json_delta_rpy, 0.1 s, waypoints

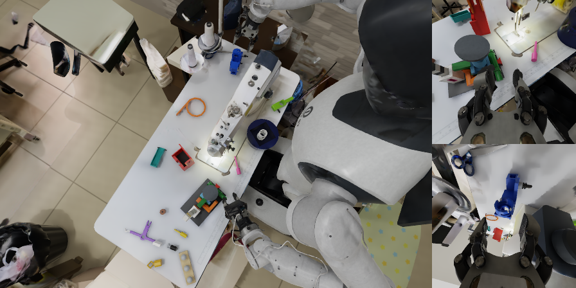R 479 -360 161, 18 32 -93, -94 -23 -26, 72. L 180 290 88, 76 -45 -47, -53 -84 -5, 36. Camera 237 308 1017, 12 -21 -97, -87 -50 0

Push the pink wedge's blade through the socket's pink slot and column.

{"right": {"position": {"x": -0.2, "y": 0.6, "z": 0.5}, "rotation": {"roll": -0.1, "pitch": -0.4, "yaw": 0.1}}, "left": {"position": {"x": -3.2, "y": -62.3, "z": -13.9}, "rotation": {"roll": 5.3, "pitch": 10.9, "yaw": -7.9}}}
